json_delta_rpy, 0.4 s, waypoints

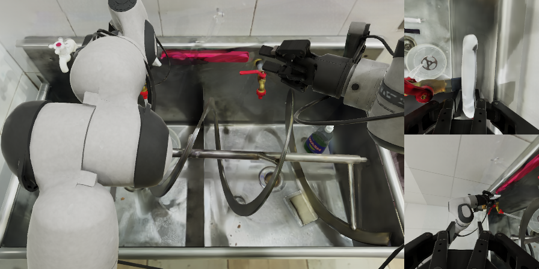R 504 -143 782, 56 79 -26, 0 -31 -95, 45. L 771 178 482, 33 0 -95, 95 0 33, 31. Camera 73 3 1250, 47 -1 -88, -1 -100 0

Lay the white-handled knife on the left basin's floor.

{"left": {"position": {"x": 0.7, "y": -0.4, "z": 1.1}, "grip": 0.00}}
